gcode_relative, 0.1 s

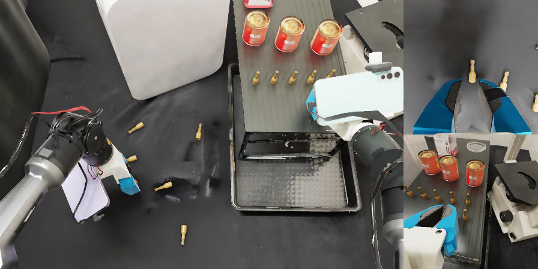R 442 -282 210, 82 8 -57, 11 -99 1, 5. L 289 139 40, 5 -9 -99, 89 45 0, 25. Camera 47 -20 886, 40 -1 -92, 1 -100 2

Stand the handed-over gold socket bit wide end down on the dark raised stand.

T1 G91 G1 X-0.1 Y-0.2 Z-1.2 A0.0 B0.0 C0.0 S0.0
T2 G91 G1 X0.2 Y-0.2 Z-3.4 A0.0 B0.0 C0.0 S25.8
